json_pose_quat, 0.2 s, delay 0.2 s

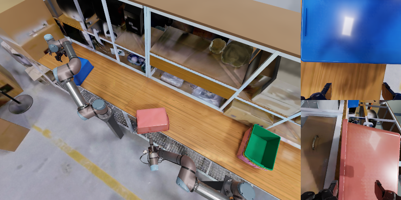R 39 142 32, 79 60 7, -8 -1 100, 68. L 260 1463 193, 0 0 -100, -98 -19 0, 88. Camera -303 -58 1479, 41 25 -88, 51 -86 0
{"right": {"position": [0.039, 0.142, 0.032], "rotation": [0.337, 0.292, 0.616, 0.650], "gripper": 0.068}, "left": {"position": [0.260, 1.463, 0.193], "rotation": [0.000, 0.770, -0.638, 0.000], "gripper": 0.088}}

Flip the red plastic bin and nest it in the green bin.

{"right": {"position": [0.044, 0.137, 0.021], "rotation": [0.332, 0.304, 0.604, 0.658], "gripper": 0.069}}
